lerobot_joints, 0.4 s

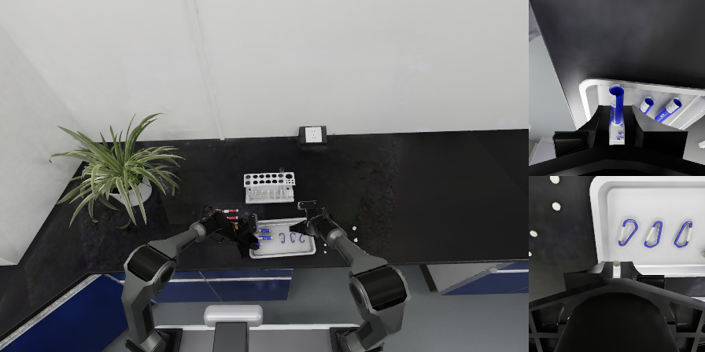R joints 17 100 -58 -5 31 17, 371 -202 72, 40 5 -91, -7 100 3, 7. L joints -28 116 -71 -46 43 85, 324 5 43, 1 -55 -83, 99 13 -7, 12. Camera -56 -58 921, 63 2 -77, 0 -100 -3
{"right_j1.pos": 16.5, "right_j2.pos": 99.6, "right_j3.pos": -57.8, "right_j4.pos": -5.2, "right_j5.pos": 31.0, "right_j6.pos": 16.5, "right_grip.pos": 9, "left_j1.pos": -28.0, "left_j2.pos": 116.0, "left_j3.pos": -71.4, "left_j4.pos": -45.8, "left_j5.pos": 43.3, "left_j6.pos": 85.2, "left_grip.pos": 14}

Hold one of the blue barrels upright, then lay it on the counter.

{"right_j1.pos": 22.3, "right_j2.pos": 102.4, "right_j3.pos": -65.1, "right_j4.pos": -1.7, "right_j5.pos": 38.4, "right_j6.pos": 18.3, "right_grip.pos": 5, "left_j1.pos": -15.6, "left_j2.pos": 114.9, "left_j3.pos": -63.8, "left_j4.pos": -56.4, "left_j5.pos": 56.9, "left_j6.pos": 94.4, "left_grip.pos": 0}
